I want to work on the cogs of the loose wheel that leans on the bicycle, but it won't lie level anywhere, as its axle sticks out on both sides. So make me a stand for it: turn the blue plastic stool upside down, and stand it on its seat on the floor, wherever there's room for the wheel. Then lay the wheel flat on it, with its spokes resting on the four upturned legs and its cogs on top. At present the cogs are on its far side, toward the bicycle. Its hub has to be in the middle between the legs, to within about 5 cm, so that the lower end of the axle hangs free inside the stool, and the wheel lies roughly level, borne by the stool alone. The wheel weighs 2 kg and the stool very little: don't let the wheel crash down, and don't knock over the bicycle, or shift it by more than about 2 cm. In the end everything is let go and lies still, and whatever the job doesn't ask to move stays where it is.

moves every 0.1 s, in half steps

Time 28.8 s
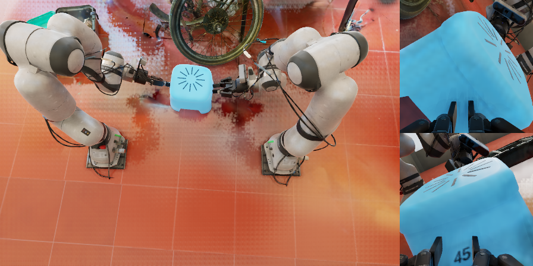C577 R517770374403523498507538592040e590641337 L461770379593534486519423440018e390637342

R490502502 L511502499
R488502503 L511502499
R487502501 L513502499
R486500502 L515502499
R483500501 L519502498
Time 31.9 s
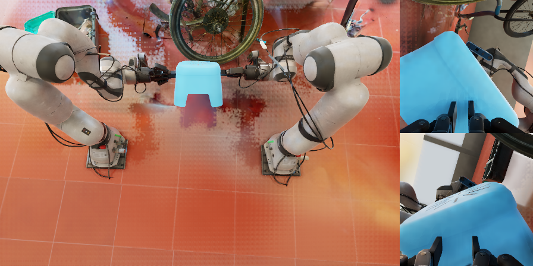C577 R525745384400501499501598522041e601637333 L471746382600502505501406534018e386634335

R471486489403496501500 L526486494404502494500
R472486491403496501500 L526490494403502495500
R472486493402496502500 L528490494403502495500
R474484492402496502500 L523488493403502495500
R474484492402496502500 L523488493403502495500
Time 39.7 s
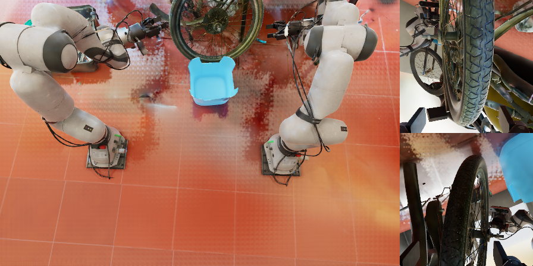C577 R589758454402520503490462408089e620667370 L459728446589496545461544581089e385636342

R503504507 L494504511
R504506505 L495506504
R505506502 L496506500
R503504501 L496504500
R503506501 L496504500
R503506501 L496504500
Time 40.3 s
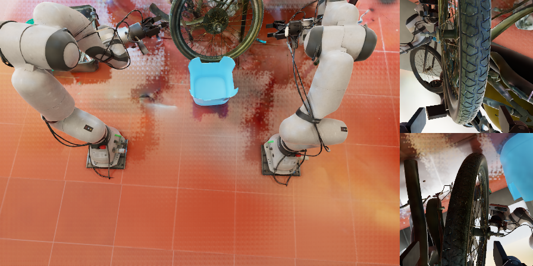C577 R589758455402519503490462408089e621668370 L459728447589495546461544581089e385637343

R503506501 L496504500
hold
hold
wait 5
R470504503 L518498516
R443508507500502500500 L533496533500502500500
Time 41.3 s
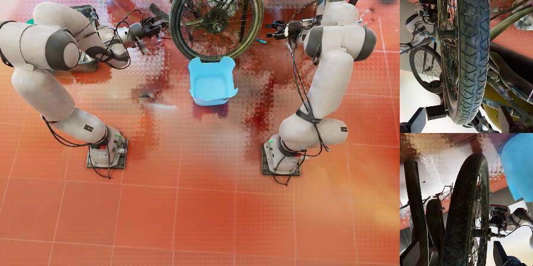C577 R586759455402519503490462408089e621668370 L460728448589495546461544581089e385637344

R431510508 L543498544
R460504503 L526504532
R479500503 L522502518
R479500503 L525498515
R465504501 L531500519
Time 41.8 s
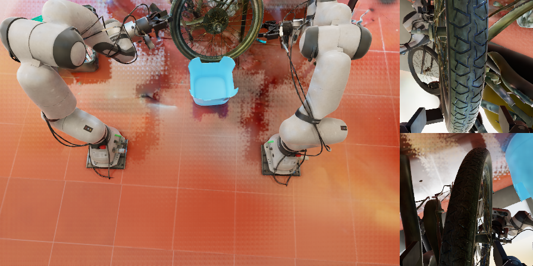C577 R576761457402519503490462408089e616668370 L467727454589495545461544581089e389640347

R470506501 L526504517
R483502501 L515502513
R489500501 L514500511
R485500501 L516500510
R482502500 L516502510
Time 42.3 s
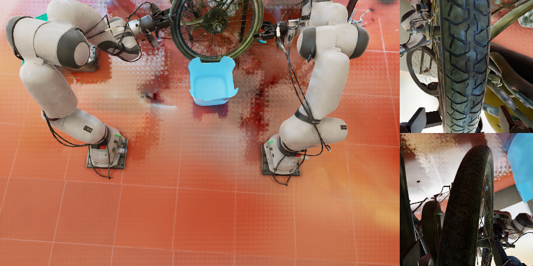C577 R571762457402519503490462408089e614668371 L471727456589495545461544581089e391641349

R482502500 L514502511
R489500501 L511502510
R494498501500504500460 L507502506500500500460
R498498501500502500460 L504502503500500500460
R499498498500502500460 L501502502500500500460
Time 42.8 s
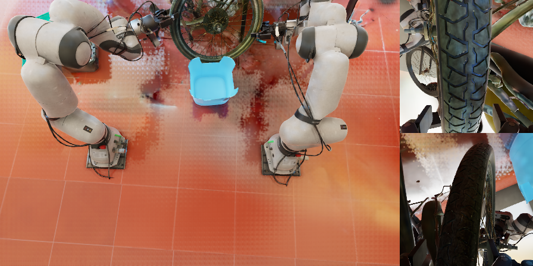C577 R569762457402519504489462408070e613667370 L473727457589495545461544581072e391641350

R499498498500500500460 L501502502500500500460
R499498498500500500460 L501502502500500500460
R499498498500500500460 L501502502500500500460
R499500498500500500460 L501502502500500500460
R499502503502502499460 L499500503500500500460
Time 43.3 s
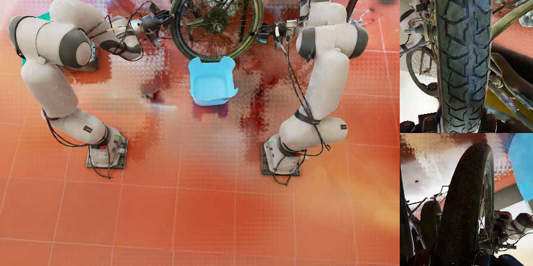C577 R569762457402519504489461408042e613667370 L473727457589495545462544581042e392641350

R499502503502502499460 L499500503500500500460
R499502503502502499460 L499500503500500500460
hold
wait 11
R498498505507500501490 L501494497507500501490
R499494507514500502490 L503486492514500502490
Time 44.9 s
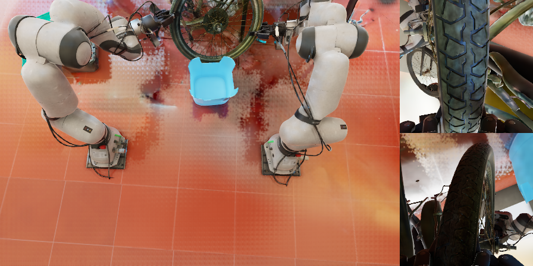C577 R569762457402519505489463408042e613666370 L473727457589495545461541583041e391641349

R498478510529502504490 L504466476526502503490
R497464508538502506490 L505446464535502504490
R498450505541504507460 L507430453539504504490
R498444501539506508460 L508428452538504502490
R498442492539506508460 L506432446538506500490
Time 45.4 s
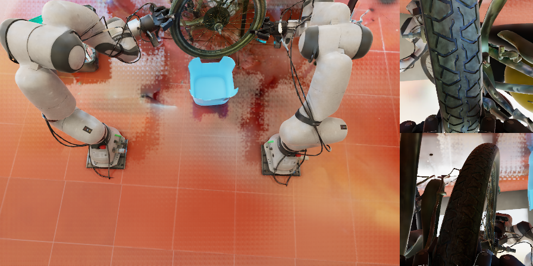C577 R568755457402513512487495401044e614662367 L474717449591488540461510591040e389638344

R499440487539504508490 L503436441537506498490
R499440483537504509490 L503442437535506499490
R499440478537504509490 L504444432536506501490
R499446470539504508490 L503454426538508500490
R498446468538504506490 L499460423538508500490
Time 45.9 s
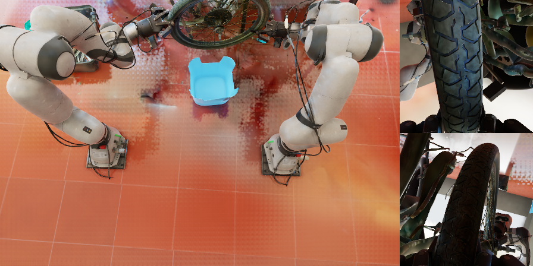C577 R568745451402504518483528405044e615655361 L475708434593479531465477591040e385634336

R496450464538504506490 L498470419537508498490
R497454461538504506490 L499474417537508498490
R499466474523502507490 L501480445521506497490
R499470474521502508490 L499486445521506497490
R497464470530502508490 L498486435529506500490
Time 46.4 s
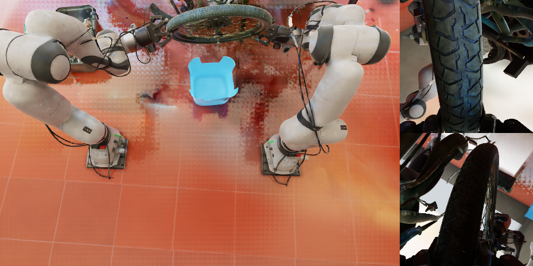C577 R567740444402497521480551417044e615650356 L474707419594474521469453583040e383633333

R496466469525502506490 L498486439523506498490
R496470464522502505490 L495494438521506497490
R497466466529502506490 L497498433530506497490
R497472466525502506490 L497500437525506497490
R497478461523502507490 L497504437521506497490
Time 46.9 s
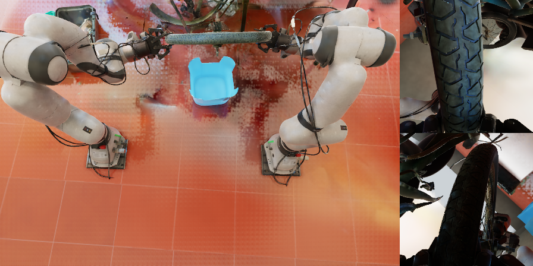C577 R567739434403491522478568430043e616648353 L473710405595472513471436571040e382632331

R498472463529502506490 L498506435528506498490
R498474463527500505490 L498506439523506498490
R498480459524500504490 L496514440522506496490
R498478459529500504490 L497518437527506496490
R497480460525500506490 L496518440523506498490
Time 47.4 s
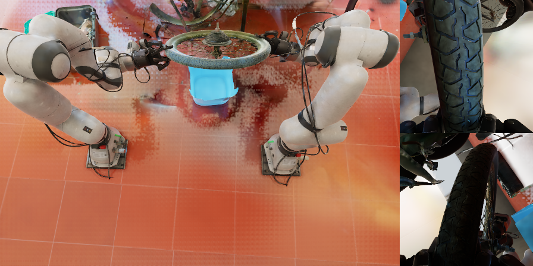C577 R566738424403486521476582449043e617647351 L472716392595470504473421555040e383633334

R496484458525500506490 L496520440523504498490
R497480460531498505490e515498495 L496524440528504498490
R496484464525498506490e515498495 L497522446522504496490
R497488461525498506490 L496528449523506498490
R497484461531500505490 L498530448530506497490
